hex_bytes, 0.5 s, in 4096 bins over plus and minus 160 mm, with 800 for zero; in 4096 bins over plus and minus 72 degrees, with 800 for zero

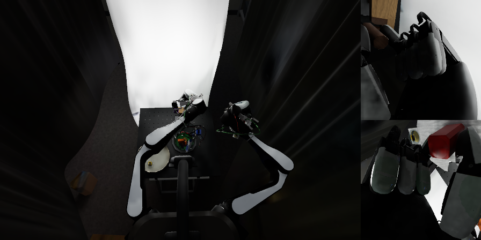R 349 943 592, 4 100 -4, -44 -2 -90, 26, tips 39 97 69, 43 48 76, 23 76 1, 39 72 -12, 53 71 -25. L 40 986 705, 1 99 -15, 2 15 99, 17, tips 33 -94 75, 36 -54 81, 15 -76 10, 30 -76 -4, 44 -76 -15. Camera 1157, 1 84 54, 100 -1 0

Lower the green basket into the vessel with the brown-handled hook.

800800800800800800FFF8008008008008008008008008008008008008008008007DC8A47FA7F9800816FFF800800800800800800800800800800800800800800800
